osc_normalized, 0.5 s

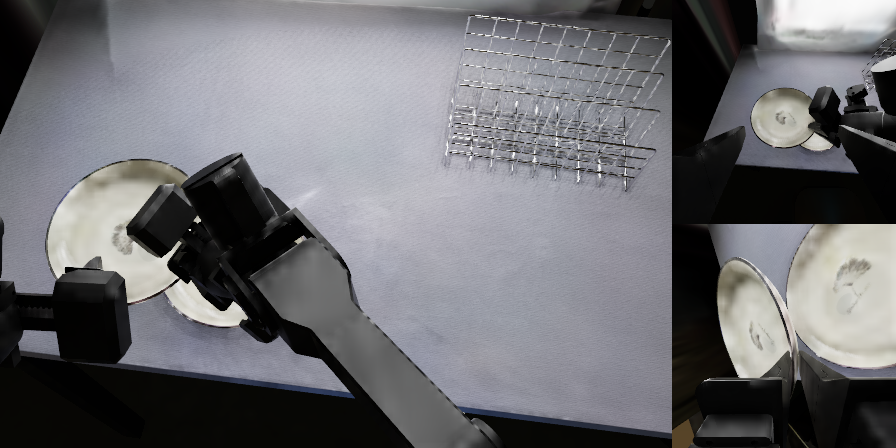R 438 175 109, 33 61 -72, -32 -65 -69, 4. L 353 244 289, 77 -1 -64, 0 -100 1, 86. Camera 152 -2 772, 46 3 -89, 5 -100 -1

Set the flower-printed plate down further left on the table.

[0.008, 0.047, 0.017, 0.019, 0.005, 0.012, 1.00, 0.000, 0.000, 0.000, 0.000, 0.000, 0.000, -1.00]
